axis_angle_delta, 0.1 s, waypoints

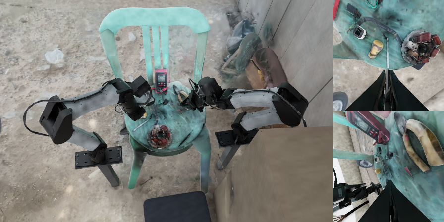R 176 -87 82, 35 71 -61, -22 -57 -79, 0. L 127 133 106, 9 -15 -98, -85 -53 0, 12. Camera -434 94 1055, 51 -9 -86, -16 -99 1

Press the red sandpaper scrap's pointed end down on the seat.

right position: 0.2 0.5 0.8; rotation: 0.78 -0.44 0.45 2.5
left position: -0.6 1.0 0.4; rotation: 0.86 0.50 -0.08 3.7; gripper: 1.1
